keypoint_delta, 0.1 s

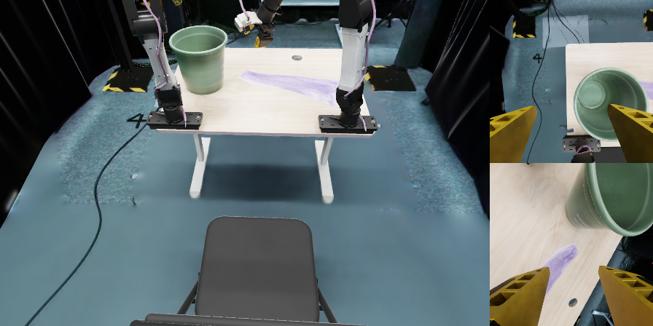R 16 535 1072, -43 89 15, -50 -38 78, 67. L -301 429 1137, 4 88 47, 100 -1 -5, 94. Camera 1383, -2 75 66, 100 2 0

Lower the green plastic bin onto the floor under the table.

R466490492527508515502500505 L500500500
